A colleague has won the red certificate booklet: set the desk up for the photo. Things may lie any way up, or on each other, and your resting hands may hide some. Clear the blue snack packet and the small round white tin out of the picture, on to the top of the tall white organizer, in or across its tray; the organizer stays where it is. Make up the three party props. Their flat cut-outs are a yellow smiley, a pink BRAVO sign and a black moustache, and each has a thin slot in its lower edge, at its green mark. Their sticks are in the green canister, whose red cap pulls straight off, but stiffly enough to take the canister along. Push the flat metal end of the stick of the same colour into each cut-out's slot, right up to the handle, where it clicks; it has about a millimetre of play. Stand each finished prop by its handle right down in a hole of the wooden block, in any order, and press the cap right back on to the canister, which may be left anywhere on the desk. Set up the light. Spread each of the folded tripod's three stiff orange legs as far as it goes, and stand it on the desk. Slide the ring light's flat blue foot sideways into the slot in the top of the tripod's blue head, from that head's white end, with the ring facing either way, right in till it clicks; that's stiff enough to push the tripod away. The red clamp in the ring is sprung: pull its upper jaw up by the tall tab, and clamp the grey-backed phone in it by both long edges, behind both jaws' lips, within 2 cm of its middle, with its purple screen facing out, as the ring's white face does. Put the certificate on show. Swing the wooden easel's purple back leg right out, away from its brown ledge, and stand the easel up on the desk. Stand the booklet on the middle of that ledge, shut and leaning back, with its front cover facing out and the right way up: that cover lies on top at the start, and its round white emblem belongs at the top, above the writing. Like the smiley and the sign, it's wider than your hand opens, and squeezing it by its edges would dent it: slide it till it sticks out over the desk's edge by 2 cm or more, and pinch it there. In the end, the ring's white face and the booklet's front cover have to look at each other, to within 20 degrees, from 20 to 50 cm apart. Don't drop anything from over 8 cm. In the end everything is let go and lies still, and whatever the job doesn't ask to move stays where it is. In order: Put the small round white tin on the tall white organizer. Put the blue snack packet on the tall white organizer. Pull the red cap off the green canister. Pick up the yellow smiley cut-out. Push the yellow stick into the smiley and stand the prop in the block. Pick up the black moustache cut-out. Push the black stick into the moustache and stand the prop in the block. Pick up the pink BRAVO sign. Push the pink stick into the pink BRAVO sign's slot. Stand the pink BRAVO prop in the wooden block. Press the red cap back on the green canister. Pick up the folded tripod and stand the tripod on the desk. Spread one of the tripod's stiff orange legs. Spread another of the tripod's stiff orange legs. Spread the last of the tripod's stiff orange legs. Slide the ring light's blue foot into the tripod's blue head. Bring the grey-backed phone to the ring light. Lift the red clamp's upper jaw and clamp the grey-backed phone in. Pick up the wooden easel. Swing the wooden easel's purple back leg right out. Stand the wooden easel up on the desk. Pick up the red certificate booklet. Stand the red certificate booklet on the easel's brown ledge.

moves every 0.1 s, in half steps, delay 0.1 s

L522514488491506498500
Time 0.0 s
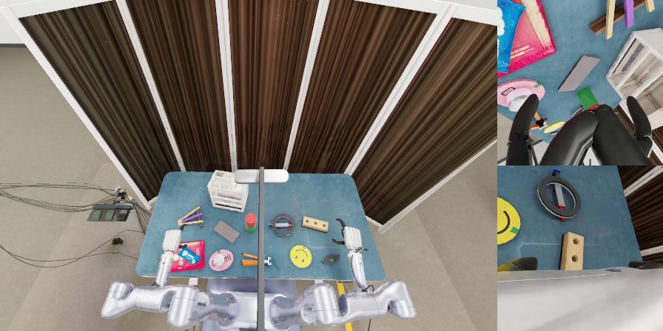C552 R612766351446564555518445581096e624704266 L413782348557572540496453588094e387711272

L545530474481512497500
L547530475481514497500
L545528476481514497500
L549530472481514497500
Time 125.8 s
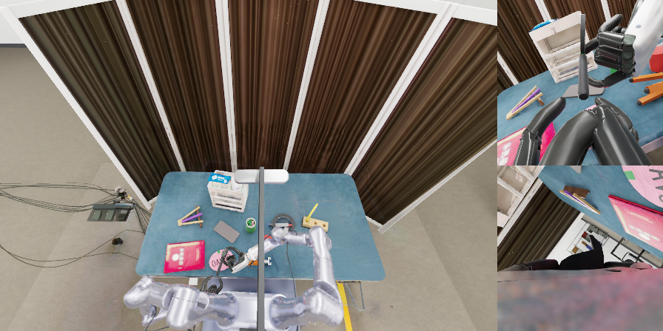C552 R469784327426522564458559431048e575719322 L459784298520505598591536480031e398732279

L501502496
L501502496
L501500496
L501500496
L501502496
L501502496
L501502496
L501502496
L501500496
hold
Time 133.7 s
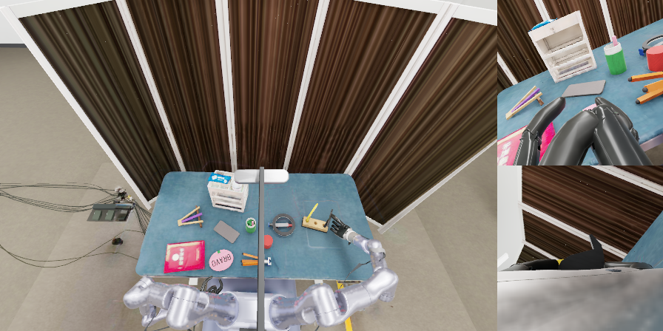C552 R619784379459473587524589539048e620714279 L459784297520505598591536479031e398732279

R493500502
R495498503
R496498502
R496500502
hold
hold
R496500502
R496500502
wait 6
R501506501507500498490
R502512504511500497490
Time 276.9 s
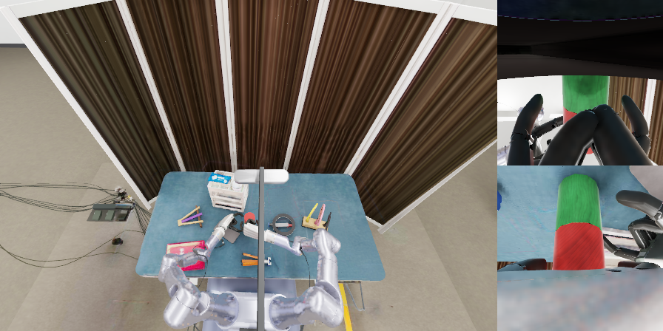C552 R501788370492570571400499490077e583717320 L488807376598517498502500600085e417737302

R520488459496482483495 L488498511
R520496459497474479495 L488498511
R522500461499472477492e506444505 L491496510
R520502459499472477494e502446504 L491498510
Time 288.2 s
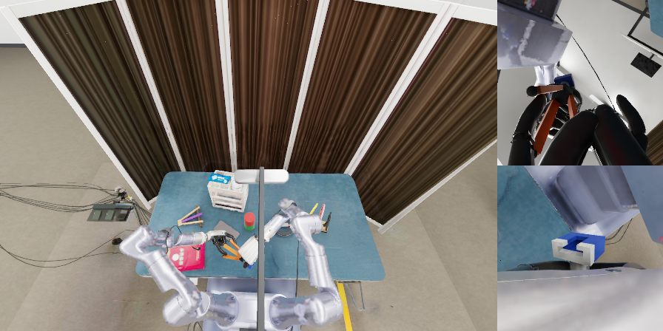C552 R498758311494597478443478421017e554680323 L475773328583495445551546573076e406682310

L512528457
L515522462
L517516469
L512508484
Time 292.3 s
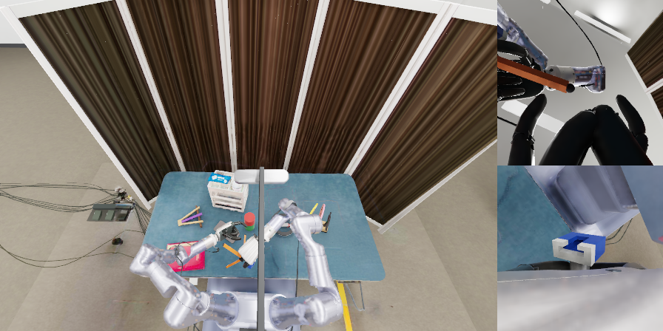C552 R498758311494597478443478421017e554680323 L490765346582445485537531588075e401713303

L461496462489508471500
L461496462487508470500
L466494466487508470500
L471492466487508470500
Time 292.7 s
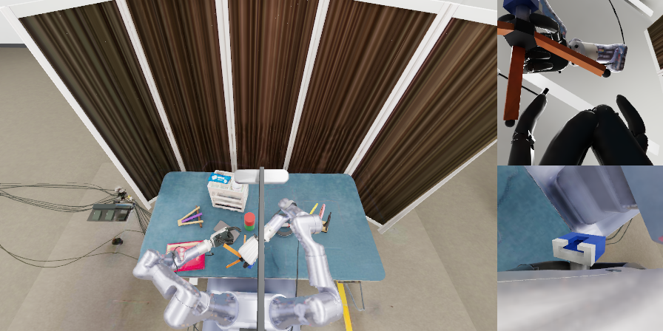C552 R498758311494597478443478421017e554680323 L481764340567427488548530582075e403721301

L483484474487508470500
L493480481487506470500
L498468482493504481500
L499460480497502492500
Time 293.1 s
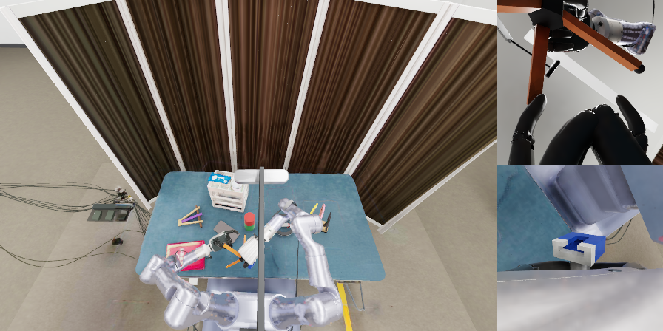C552 R498758311494597478443478421017e554680323 L478759335549413492558526577075e406728298

L496452483
L498452482
L503454479
L506456478
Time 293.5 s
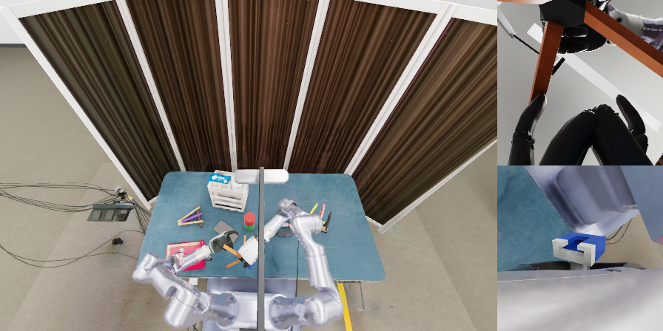C552 R498758311494597478443478421017e554680323 L479750331547412492559525577075e401721298

L509466481
L510472482
L504486490
L499496499
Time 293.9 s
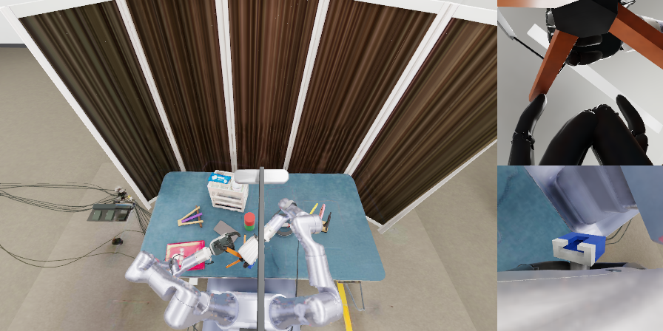C552 R498758311494597478443478421017e554680323 L482743327547412493559525577075e398716298

L488518508
L478534512
L482532511
L487526502
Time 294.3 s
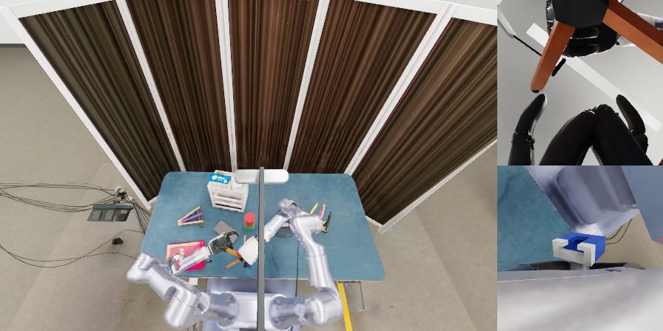C552 R498758312494597478443478421017e554680323 L479747329547412493559526577075e399718298

L487524499
L487524499
L490520499
L491516498
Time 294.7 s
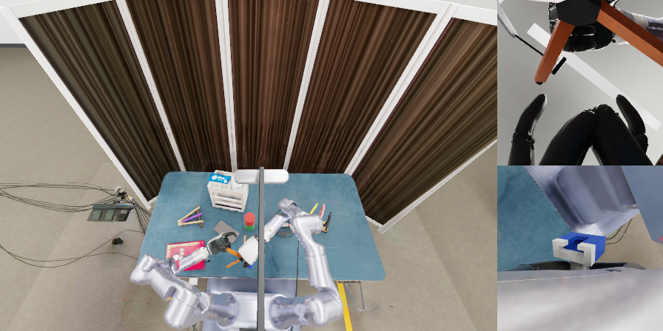C552 R498758312494597478443478421017e554680323 L477751330547412493559525577075e401722297

L494514497
L493514499
L493514499
L494512497
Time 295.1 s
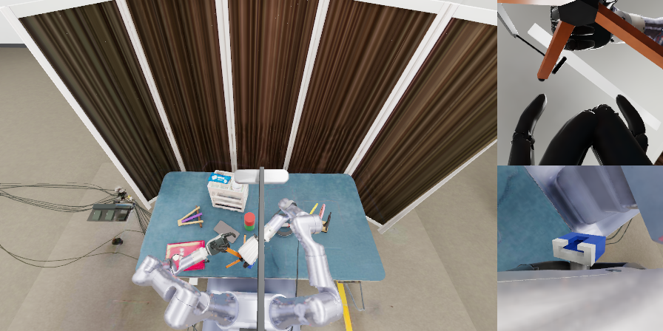C552 R498758312494597478443478421017e554680323 L475754330547412493559525577075e402724296

L497508497
L497504497
hold
hold
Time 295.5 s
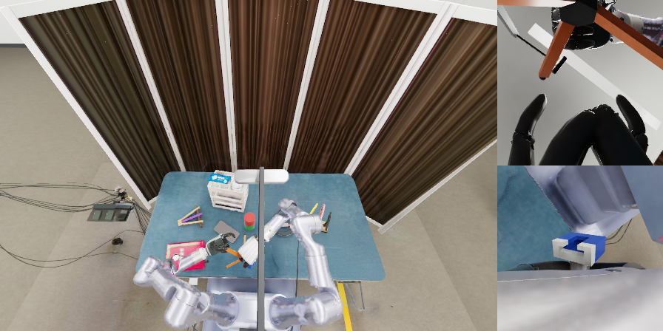C552 R498758312494597478443478421017e555680324 L475755330547412493559525577075e402726296

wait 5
R507508507490512502490
R512514514478522504490
R515518516473528506490
R512518516473528506490
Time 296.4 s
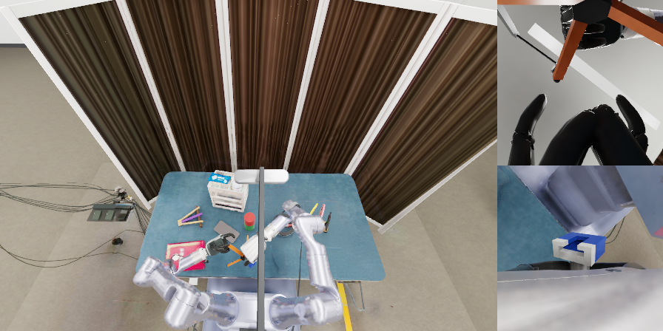C552 R500760313489595469436470429017e558685325 L474755330547412493559526577075e402726296

R514518518473528506490
R514518518473528506490
R514516515472528507490
R514516515474528508490
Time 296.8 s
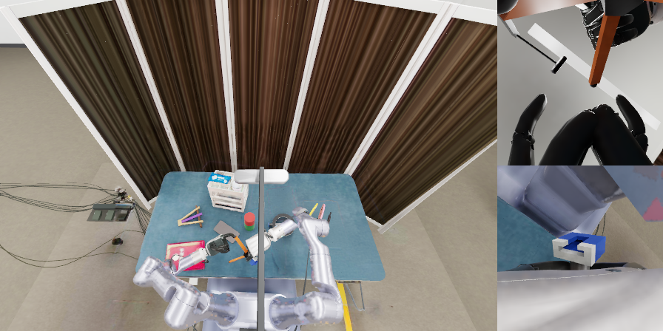C552 R503763316478586454425455451017e566696326 L474755330547412493559526577075e402726296

R514516515473528506490
R512516516473528506490
R514518518475528507490
R512518516473530506490
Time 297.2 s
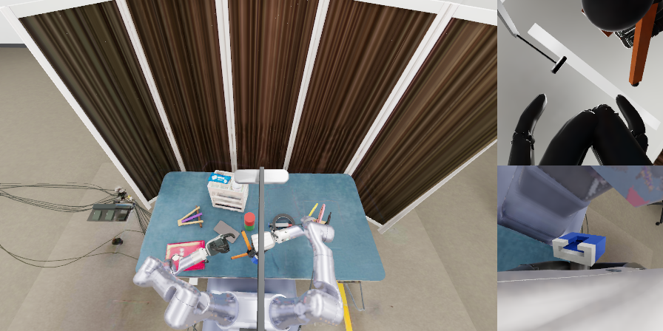C552 R506767319465575444420445476017e574706325 L474755330547412493559526577075e402726296

R512516516473530506490
R512516516473528506490e541542478
R514518515472528507490e541542475
R515518516473528506490
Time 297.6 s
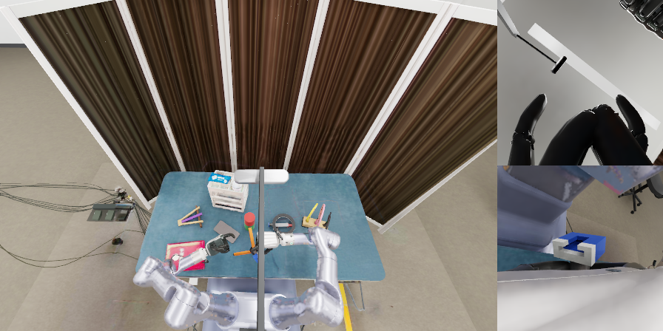C552 R508770322450562439420439504017e581714321 L474755330547412493559526577075e402726296

R515518516473528506490
R514518518473528506490
R514518515473528506490
R514516515473530506490
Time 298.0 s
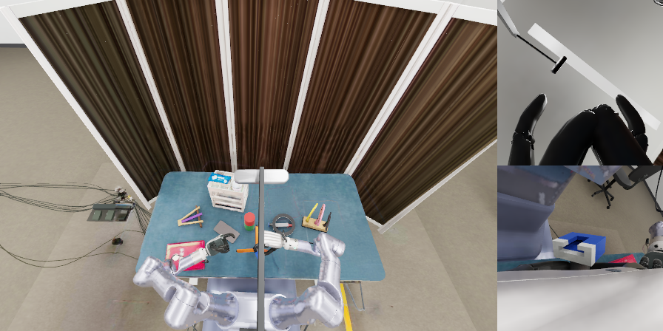C552 R511774325436548440426440531017e587721317 L474755330547412493559526577075e402726296

R514518515473528506490
R512518516473528506490
R512518516473528506490
R514518515471528506490
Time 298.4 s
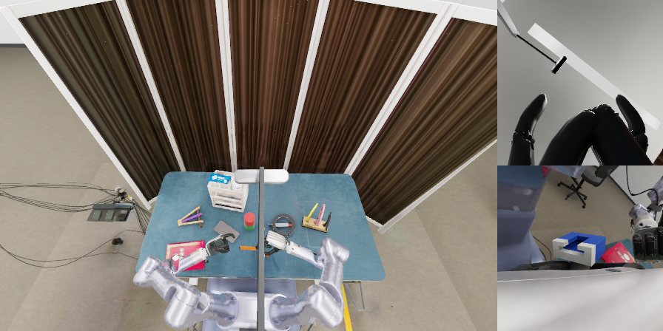C552 R514777328423534447437445556017e592725312 L474755330547412493559526577075e402726296

R514518515471528506490e530516470
R514518515473528506490e529514467
R515516513473528506490
R514516515473528506490
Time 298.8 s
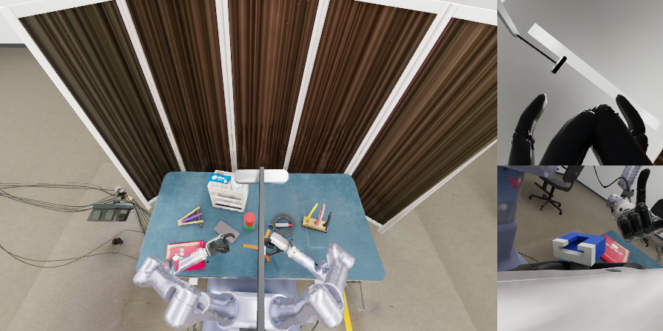C552 R517781331412520458453457577017e597729306 L474755330547412493559526577075e402726296

R514518515473528506490
R514518515472528504490
R514518515472528504490
R515516516473528506490
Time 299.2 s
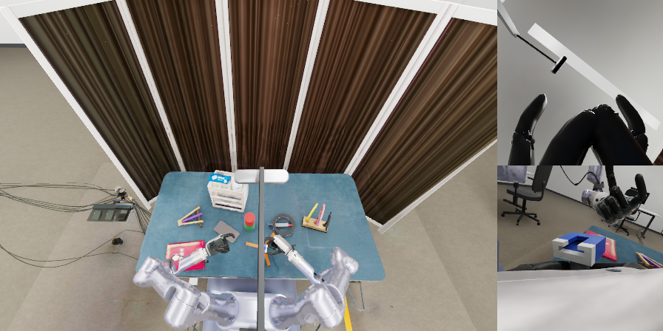C552 R519784334404510473471472592017e600730302 L474755330547412493559526577075e402726296

R515516516473528506490
R514516515473528506490
R513518512473526506490e517510469
R512520511473526506490e515512471
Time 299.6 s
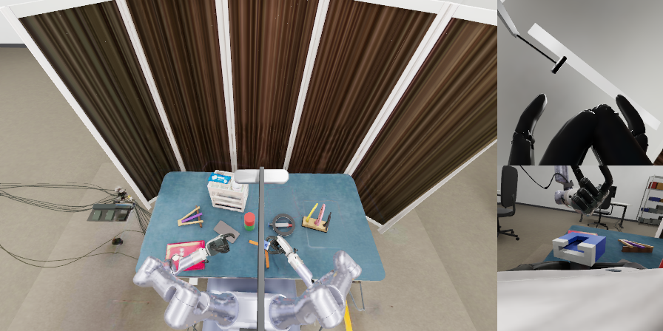C552 R522787337400503492491489599017e602732299 L474755330547412493559526577075e402726296

R509530508483518504490
R503534505492508503490
R501532501
R500516500
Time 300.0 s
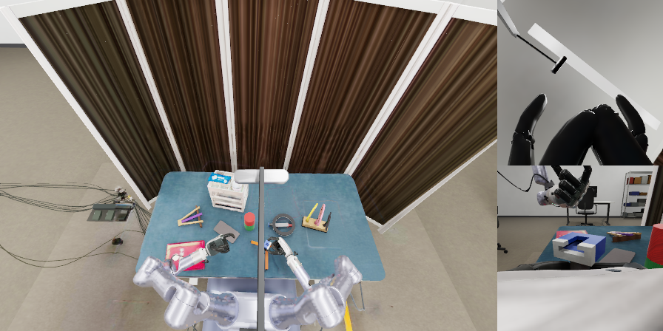C552 R524793339400500502502500600017e602735295 L474755330547412493559526577075e402726296

R499514499
R499516499
R499518499
R497512497
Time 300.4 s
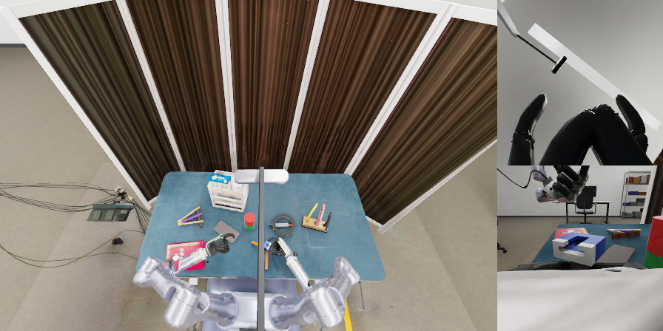C552 R524796339400500502502500600017e601737294 L474755330547412493559526577075e402726296

R498512496e501510487
R500514497e501510484
R500514500
R497510500
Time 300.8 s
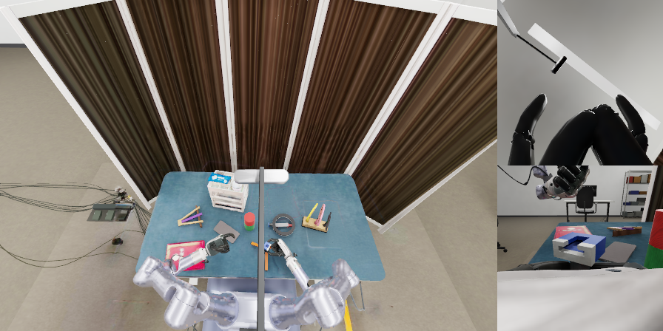C552 R524799339400500502502500600017e601739292 L474755330547412493559526577075e402726296

R499508499499500499527
R500506497499500499527
R501506499499500499516
R501502499500500500505
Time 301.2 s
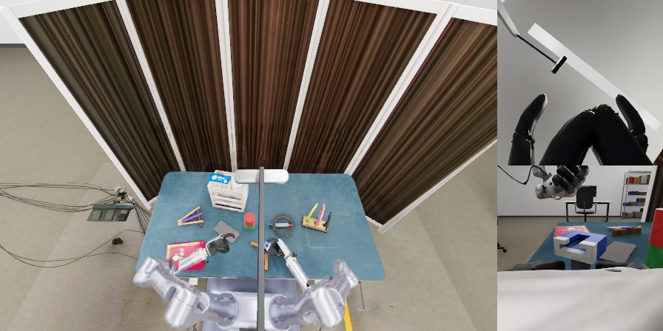C552 R523799339400500502502500600033e600740292 L474755330547412493559526577075e402726296

hold
hold
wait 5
R530502500
R559500500
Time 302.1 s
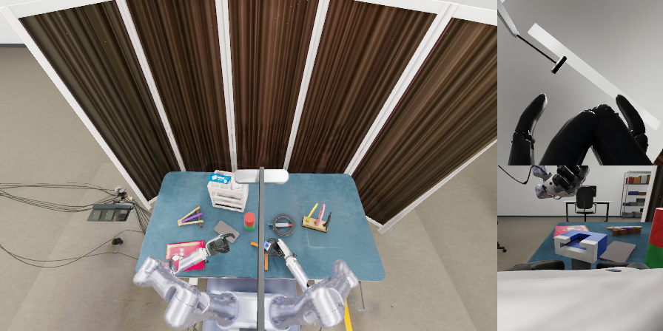C552 R524800338400499502502500600034e601740291 L474755330547412493559526577075e402726296

R547502502
R530502511504496490500
R534500519503492484500
R530502538507488474500e518460522
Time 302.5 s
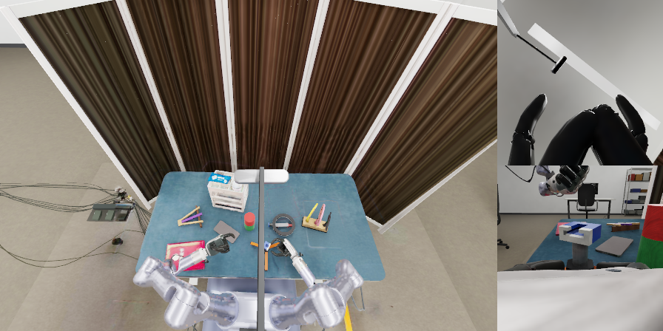C552 R533800340400504501500499600034e604736292 L474755330547412493559526577075e402726296

R515504546510486468500e511460526
R510500549512484468500
R510500549510484468500
R510502552511484467500
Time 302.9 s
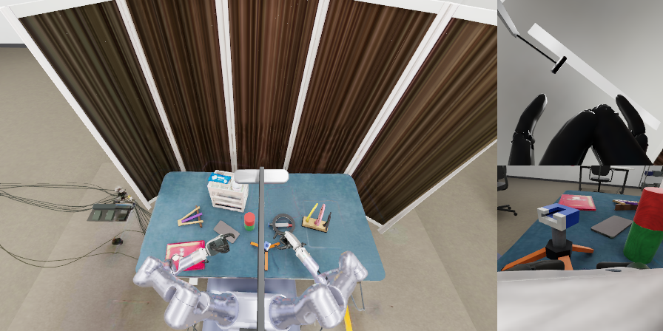C552 R537801348404527491489493599034e606727298 L474755330547412493559526577075e402726296

R508502551511486467500
R510502552511486467500
R508500551510484468500
R510500552511484467500e489466525
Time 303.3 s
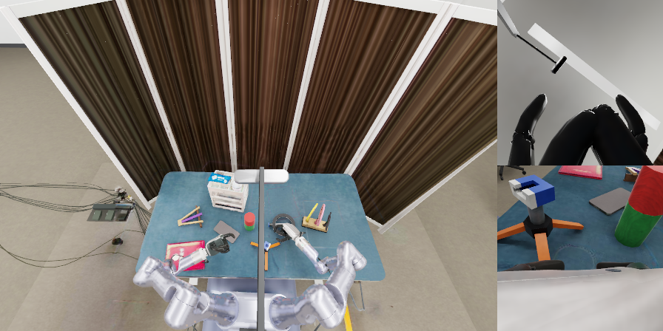C552 R539802358415550484476490597034e603719306 L474755330547412493559526577075e402726296

R510502552511484467500e490470520
R508502551510486468500
R507500549511484467500
R508500551511484467500
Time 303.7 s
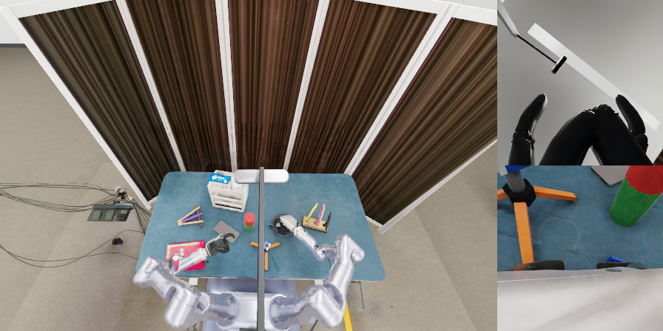C552 R541803369432571480462490592034e600713311 L474755330547412493559526577075e402726296

R510502552511484467500
R510502549510486468500
R508502548511486467500
R504500528506492481500
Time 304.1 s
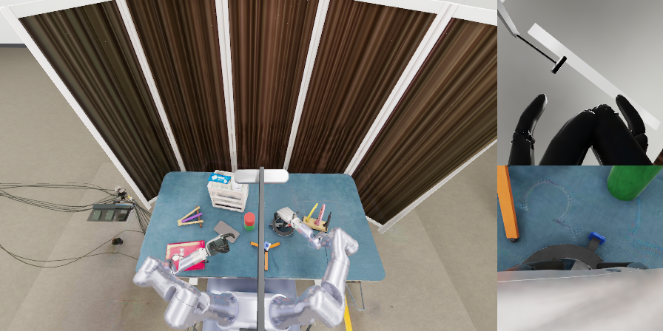C552 R544804379454586480450494586034e594708316 L474755330547412493559526577075e402726296

R501498525503492484500
R506504529506490478500
R502500531507490480500e488498508
R501502514502494489500e497502500
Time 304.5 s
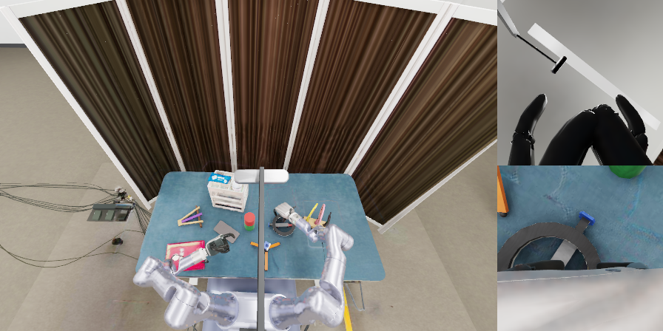C552 R545805385469593481444498583034e590706319 L474755330547412493559526577075e402726296

R499500513502496491505
R502502515504496490505
R499498516502496491500
R501500514504494490500
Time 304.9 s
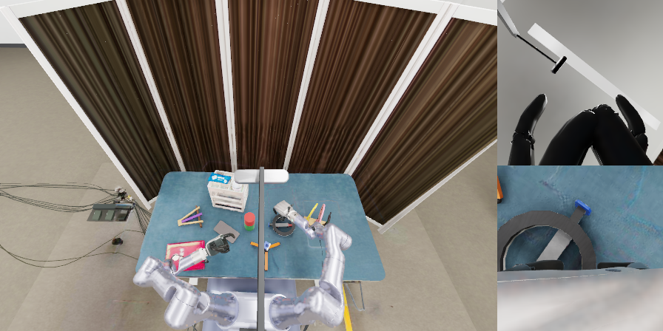C552 R546805388476595482441500581035e588706320 L474755330547412493559526577075e402726296

R501500514504494490500
R501502514502496491500
R501500511502496491500
R499500504
